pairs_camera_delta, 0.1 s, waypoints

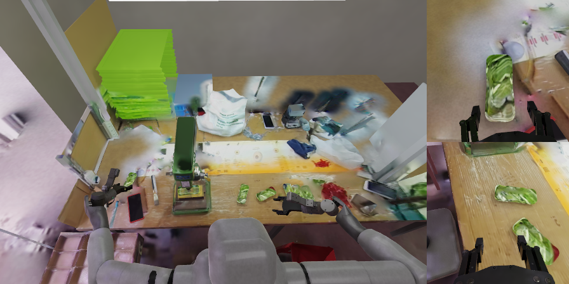R 327 333 1068, -76 14 64, 24 -85 47, 51. L -530 261 1215, 7 -9 99, 99 9 -7, 72. Camera 1173, 0 -62 -78

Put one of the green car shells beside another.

R: position x=+0 y=+1 z=+0 rotation rx=-0.2 ry=-0.3 rz=-0.1 grip=+1 | L: position x=-11 y=-5 z=-1 rotation rx=+0.2 ry=-0.1 rz=-0.1 grip=+1
